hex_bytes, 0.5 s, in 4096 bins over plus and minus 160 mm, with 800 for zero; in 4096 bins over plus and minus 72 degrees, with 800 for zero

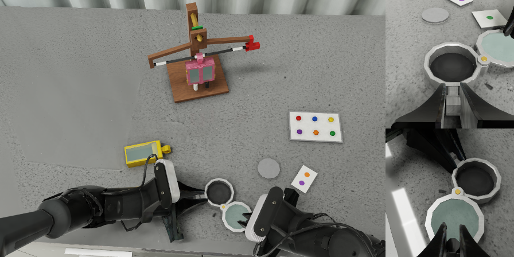R 76 677 159, -61 71 36, 50 -1 87, 10. L -22 699 213, 84 50 21, 24 1 -97, 12. Camera 715, -4 88 47, 100 4 0

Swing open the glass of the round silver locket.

8037F37F28048007FCAFD8757FD7BF806815806FFF
